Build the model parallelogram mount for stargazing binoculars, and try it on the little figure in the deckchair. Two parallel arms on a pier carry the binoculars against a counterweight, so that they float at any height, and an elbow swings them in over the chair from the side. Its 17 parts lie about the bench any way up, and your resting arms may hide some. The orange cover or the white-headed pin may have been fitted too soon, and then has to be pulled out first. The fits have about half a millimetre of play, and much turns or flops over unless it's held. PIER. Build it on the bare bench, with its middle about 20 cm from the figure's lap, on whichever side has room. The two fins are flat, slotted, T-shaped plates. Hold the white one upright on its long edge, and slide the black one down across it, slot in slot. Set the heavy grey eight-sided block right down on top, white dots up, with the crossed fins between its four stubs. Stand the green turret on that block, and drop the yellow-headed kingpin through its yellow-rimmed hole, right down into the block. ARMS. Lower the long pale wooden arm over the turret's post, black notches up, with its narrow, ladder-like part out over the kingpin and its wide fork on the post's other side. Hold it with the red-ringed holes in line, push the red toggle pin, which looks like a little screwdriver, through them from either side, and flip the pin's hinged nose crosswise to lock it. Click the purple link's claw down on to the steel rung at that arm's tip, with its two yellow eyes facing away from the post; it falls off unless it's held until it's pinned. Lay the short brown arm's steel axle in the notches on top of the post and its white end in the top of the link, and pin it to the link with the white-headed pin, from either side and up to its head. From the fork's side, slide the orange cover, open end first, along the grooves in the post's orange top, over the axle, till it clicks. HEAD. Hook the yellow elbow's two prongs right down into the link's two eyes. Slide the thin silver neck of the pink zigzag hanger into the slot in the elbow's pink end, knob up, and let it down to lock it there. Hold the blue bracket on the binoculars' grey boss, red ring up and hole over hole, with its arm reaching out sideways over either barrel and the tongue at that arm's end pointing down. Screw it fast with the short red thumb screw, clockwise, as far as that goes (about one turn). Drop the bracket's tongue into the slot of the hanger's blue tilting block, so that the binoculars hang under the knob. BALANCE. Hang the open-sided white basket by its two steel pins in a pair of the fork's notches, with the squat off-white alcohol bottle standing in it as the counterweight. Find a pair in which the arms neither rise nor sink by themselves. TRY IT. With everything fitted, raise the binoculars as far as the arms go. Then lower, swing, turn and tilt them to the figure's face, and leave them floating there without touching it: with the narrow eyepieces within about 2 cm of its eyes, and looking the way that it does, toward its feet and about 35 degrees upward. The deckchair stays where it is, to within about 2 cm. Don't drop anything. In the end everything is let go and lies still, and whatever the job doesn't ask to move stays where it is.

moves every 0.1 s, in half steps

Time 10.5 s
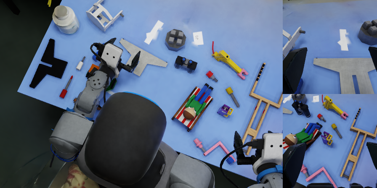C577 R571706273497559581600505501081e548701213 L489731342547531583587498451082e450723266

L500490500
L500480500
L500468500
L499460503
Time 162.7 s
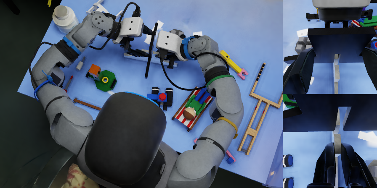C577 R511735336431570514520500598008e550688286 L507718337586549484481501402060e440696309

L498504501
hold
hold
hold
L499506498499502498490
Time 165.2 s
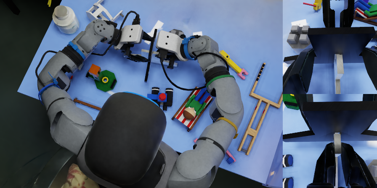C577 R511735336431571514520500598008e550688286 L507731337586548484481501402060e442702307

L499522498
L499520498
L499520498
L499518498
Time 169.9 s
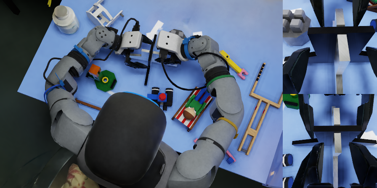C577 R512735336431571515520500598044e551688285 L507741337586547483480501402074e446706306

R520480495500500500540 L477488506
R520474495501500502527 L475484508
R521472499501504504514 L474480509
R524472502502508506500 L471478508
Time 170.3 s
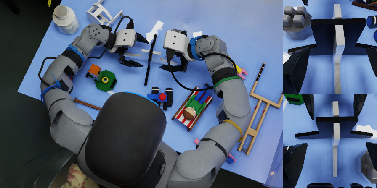C577 R517732335432571516521499598079e554686283 L502739338586548483480501402074e443705306

R525484511505522509500 L474480509
R527496516506534513500 L479482507
R529508524508548516500 L489488506
R530512532510556518500 L493494504
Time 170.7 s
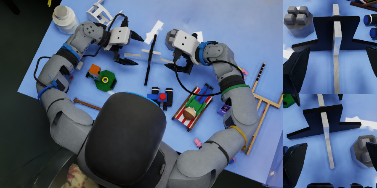C577 R522734337433567532541498591079e558688278 L499737338586547483480501402074e441703306

R532514538511562520500 L499496504
R534516537513566519500 L499496504
R533514535512562517500 L499496504
R531510534512556517500 L499496504
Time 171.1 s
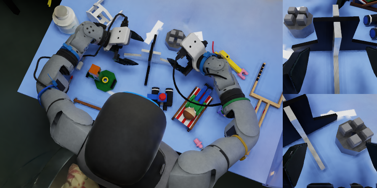C577 R528739341444558559572498570079e560694273 L499737338586547483480501402074e441703306

R526506531511546513500 L499498504
R519504525508538512500
R515500518508526510500
R509498514505518509500
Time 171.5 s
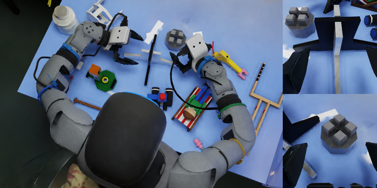C577 R532740345455553572584500554079e559698270 L499736338587547483481501402074e441703306

R503496509504510505500
R502496506501506504500
hold
hold
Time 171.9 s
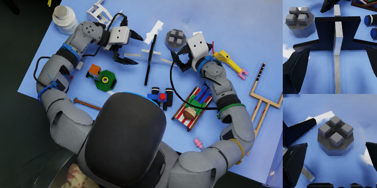C577 R532740346456552573586500551079e559698270 L499736339587547483481501402074e441703306

hold
hold
R496506506
R491514511
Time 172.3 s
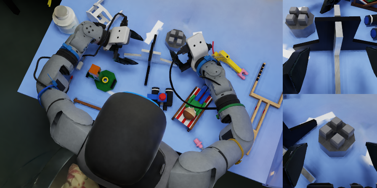C577 R531741346456551574587502550079e558699271 L499736339587547483481501402074e441703306

R488526521
R488530527
R488534527
R496534525
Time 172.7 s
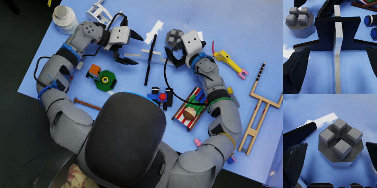C577 R528745351456550574587504550079e552701276 L499736339587547483481501402074e441703306

R498528520
R500524517
R502518512
R501516508
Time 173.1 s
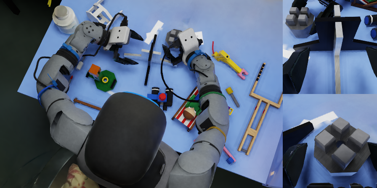C577 R527749354456551574587503549079e545702280 L499736339587547483481501402074e441703306

R505508502
R503504501
hold
hold
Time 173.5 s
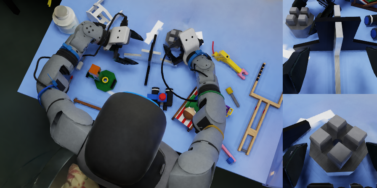C577 R528750354457551575587503548079e543702281 L499736339587547483481501402074e441703306

hold
hold
hold
hold
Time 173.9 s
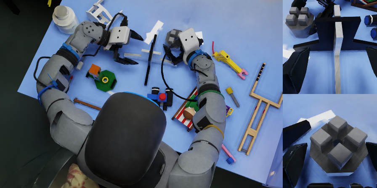C577 R527750354457551574587502550079e543702281 L499736339587547483481501402074e441703306

R499502498502500499460
R500500500502500499460
R498500501500500500460
R497500499500500500460
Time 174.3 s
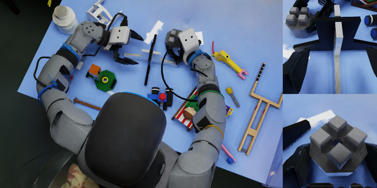C577 R527750354457551574587501550064e543702281 L499736339587547483481501402074e441703306

R499500498500500500460
R497500499500500500460
hold
hold
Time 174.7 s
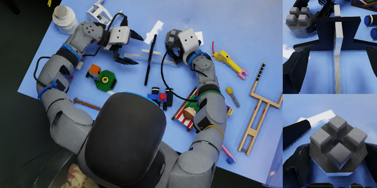C577 R527750354457551575587501549064e543702281 L499736339587547483481501402074e441703306

hold
hold
R500490500 L498488494503500497506
R500480500 L496476489504500494506
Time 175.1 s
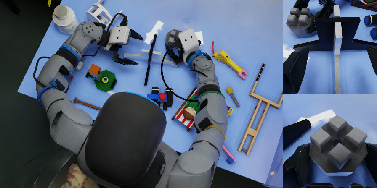C577 R527750354457552574587501550064e545702280 L498736338587547484480502402078e440703305

R498470501 L492450475511498488500
R498458505 L491430467514496485500
R496440506508498512490 L489404455520494478500
R492420509515498518490 L493384449524494473500
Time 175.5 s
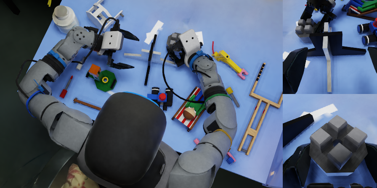C577 R528748350457556571586503550064e550701277 L495725333590542491484512402079e430698299

R483388506525496536490 L492372446528494469500
R478364503534494550490 L496366446529496467500
R476346498540492562490 L501372453530496464500
R475332496544490567490 L504378463532494464500
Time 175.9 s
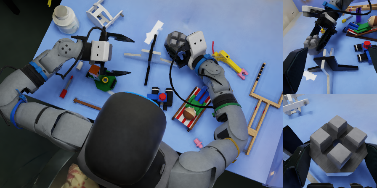C577 R526735347443537574582520553064e556701271 L493707324596528500492529405079e420689290

R478322493547490570490 L512396479535494465500
R482322491548492572490 L516412490535494467500e495516480
R486332490546494567490 L523440505532492470500e509540495
R492342488542494562490 L524466513529492473500
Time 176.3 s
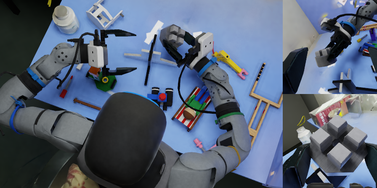C577 R521715344433502574569539561064e558703265 L497692323600506507504548413079e420692288

R496360489538496550490 L533494529528492476500
R499376490535496545490 L541514539526492476500
R504400492528498533490 L550536553524490477500
R506416494526500525490 L556550559526490476500
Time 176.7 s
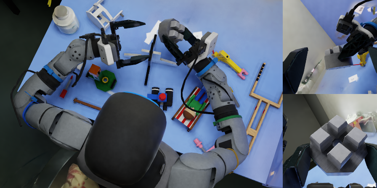C577 R519703342433481572558547567064e558704264 L505690331598484512519562424079e429704293

R509434497520502516490 L553552556523492480500
R511444501519502512490 L548550547521494487500
R509452501518502509490 L532540531514496493500
R509454501517502507490 L522532520511496494500
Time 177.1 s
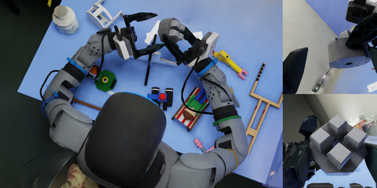C577 R519701342434477571557547568064e557705264 L512696339595473513529568433079e443712298

R511454502515502507490 L509520508
R511456502515502507490 L506512500
R506462500515502506490 L501508497
R504474501510502503490 L502504495
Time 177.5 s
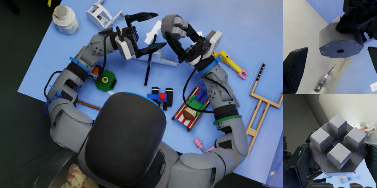C577 R520696342435471571556545570064e558705264 L513697340595471514530569435079e445713299

R500488500 L502504495
L502504495
L503504497
L501504497
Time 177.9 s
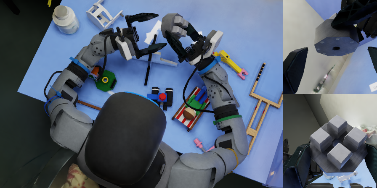C577 R520695342436470570556544570064e558704264 L513698340595472513530569434079e445713299

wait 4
L507498502
L514494504
L528490507
L534484507
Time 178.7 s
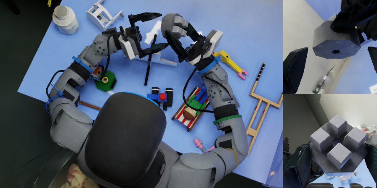C577 R520695342436470570556544570064e558704264 L516697340595472513530569434079e447713299

L536486507
L534490507500500500500
L529490505
L525492506
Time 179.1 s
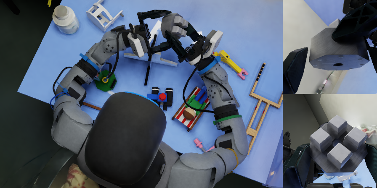C577 R520695342436470570556544570064e558704264 L522695341595471513530569434079e451713301

L518494504
L516494503
L510494503
L505494502
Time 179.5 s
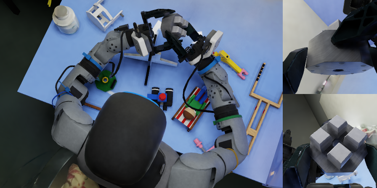C577 R520695342436470570556544570064e558704264 L524695341595472513530569434079e452713302

L503496501
L503496501
L503496501
L503494501
L502494499
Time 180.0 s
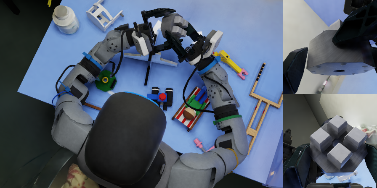C577 R520695342436470570556544570064e558704264 L524695341595472513530569434080e452712302

hold
hold
hold
hold
L500498500500502500460
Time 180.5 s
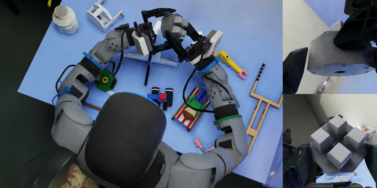C577 R520695342436470570556544570064e558704264 L524694341595471513530569434073e452712302

L500500500500502500460
L500502500500500500460
L498502501500500500460
L498500501500500500460
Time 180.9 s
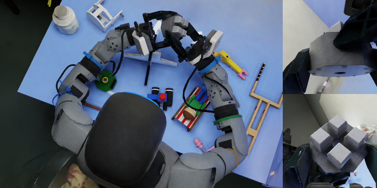C577 R520695342436470571556544570064e558704264 L524694341595472513529569434064e453712303

L498500501500500500460
hold
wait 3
R500500500500500500514
R500502500500500500509
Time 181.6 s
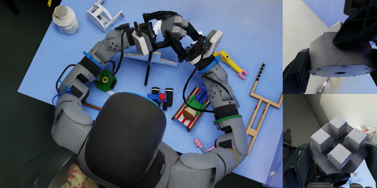C577 R521694342436469570556543571069e558704264 L524695341595473512528569434064e453712303

R500502500500500500507
R496520499493498498500 L501488502
R496518499493498498500 L501488502
R496518499493498498500 L501488502
R496516499495498498500 L501488502
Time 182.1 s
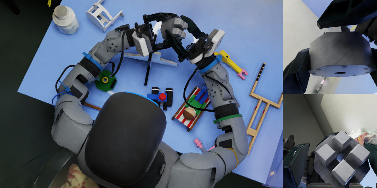C577 R521693342437467570556543571073e558704265 L524697341596474512527569433064e452712302

R496514499495498498500 L499488503
R496512499 L498488501
R497510499 L498488501
R497510499 L498488501
R497508499 L498488501
R497508499 L498488501
R497508499 L498488501
R497508499 L500488500
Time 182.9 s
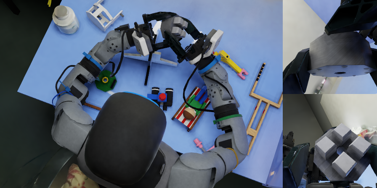C577 R520694342435469570556544571073e558704265 L524696341595473513529569433064e452712302

L501492497
L501494497
L499494498
L499496498
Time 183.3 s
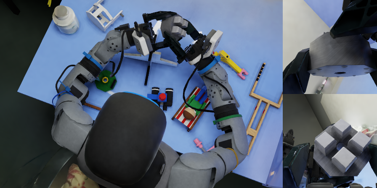C577 R520695342435470570555544571073e558704264 L524695342595473513529569434064e452712303

R504498501
R505496502
R505496502 L501502497
R505496502
R505496502500502500509
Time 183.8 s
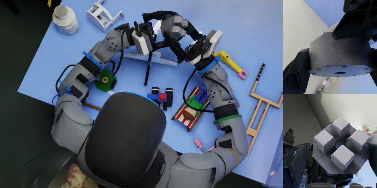C577 R520695342435470570555544571074e558704264 L524695341595472513529569434064e453712303

R503498501500502500509
R500498500500500500505
hold
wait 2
R506504494
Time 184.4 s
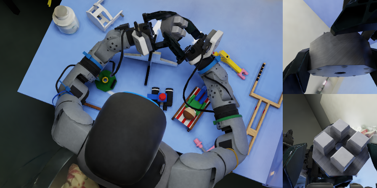C577 R520695342435470570556544570080e558704264 L524695342595472513529569434064e453712303

R513506487
R519510481
R520510478
R525510474
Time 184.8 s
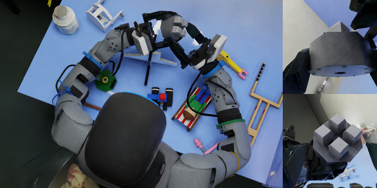C577 R524697339435471570556544570080e559704261 L524695342595472513529569434064e453712303

R528510471
R525508474
R519504481
R511500490
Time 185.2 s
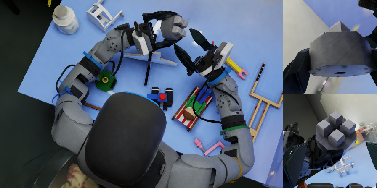C577 R527698335435470570556544571080e561704257 L524695341595472513529569434064e453712303

R507500496
hold
hold
hold
hold
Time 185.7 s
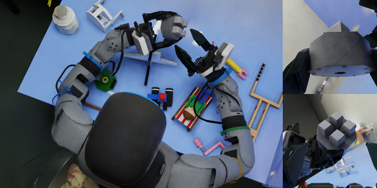C577 R528698335435470570555544571080e561704256 L524695341595472513529569434064e453712303

R500506487499504498500
R498510475498508494500
R489516451499512484500
R482520434498516475500
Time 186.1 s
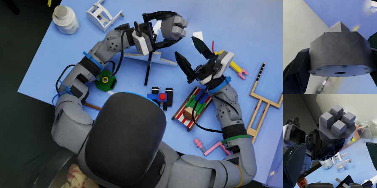C577 R528702329438475575562543566080e562704249 L524695341595472513529569434064e453712303

R475526414497522467500
R468528401498524463500
R462532407498526458500
R460532421500528456500
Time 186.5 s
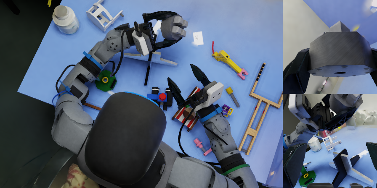C577 R525709313448492585580530551080e562701232 L524695341595472513529569434064e453712303

R459534448500528456500
R461536467497528454500
R464534483497524461500
R470536485495520466500
